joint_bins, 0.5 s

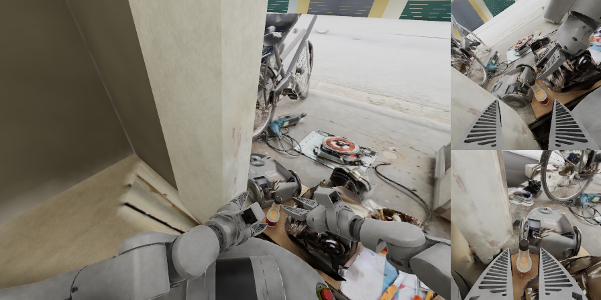R joints -92 -42 12 -128 32 -31 12, 429 -237 235, 70 37 -61, 47 -88 0, 56. L joints 39 47 62 -152 -18 65 18, 370 -83 311, 61 -54 -58, -79 -43 -43, 103. Base. Camera 50 25 849, 76 -3 -65, -4 -100 -1

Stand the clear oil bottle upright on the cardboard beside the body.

done
